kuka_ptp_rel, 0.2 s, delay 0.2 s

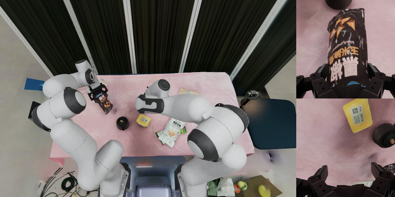R joints 22 -1 15 -144 34 164 98, 439 77 193, 23 36 -90, -70 71 11, 85. L joints 54 30 -38 -112 12 117 106, 508 401 95, -27 -22 -94, -64 77 0, 77. Camera -148 16 1190, 52 2 -85, 3 -100 -1

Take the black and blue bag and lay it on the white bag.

R: GRIP(85.0)
L: PTP_REL {A1 -0.61, A2 -0.37, A3 -0.69, A4 -0.68, A5 -0.39, A6 0.34, A7 -1.22}
L: GRIP(77.0)
